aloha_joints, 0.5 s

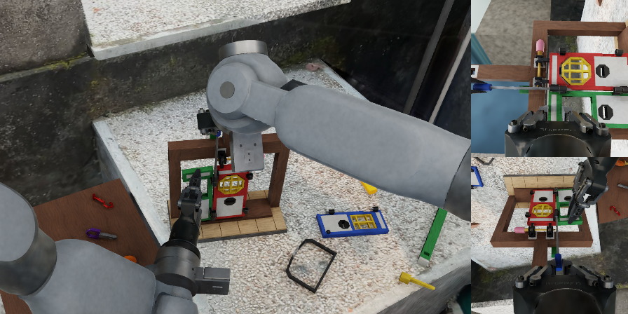R joints -113 -72 88 83 -13 29 -49, 665 -51 293, 65 8 -76, -12 99 0, 12. L joints 136 84 -65 -102 -82 33 -72, 669 -18 167, 98 -18 -1, -1 0 -100, 23. Camera 2 3 869, 71 -10 -69, -7 -100 7
[2.375, 1.461, -1.126, -1.776, -1.436, 0.583, -1.262, 0.23, -1.969, -1.258, 1.530, 1.447, -0.235, 0.508, -0.849, 0.12]

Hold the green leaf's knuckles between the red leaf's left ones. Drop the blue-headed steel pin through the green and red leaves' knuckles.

[2.375, 1.461, -1.126, -1.776, -1.436, 0.583, -1.262, 0.00, -2.009, -1.248, 1.509, 1.496, -0.278, 0.439, -0.829, 0.00]
